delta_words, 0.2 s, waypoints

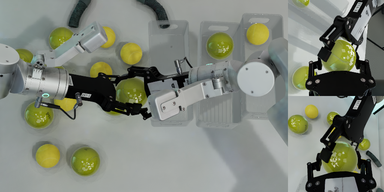R -29 701 212, -86 51 0, -29 -49 82, 69. L -37 700 209, 86 52 0, 30 -49 -82, 62. Camera 867, -1 96 28, 100 1 0

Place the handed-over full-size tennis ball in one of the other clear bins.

R right 1 away 2 tipright 1 close 19 L right 0 tipaway 0 close 13
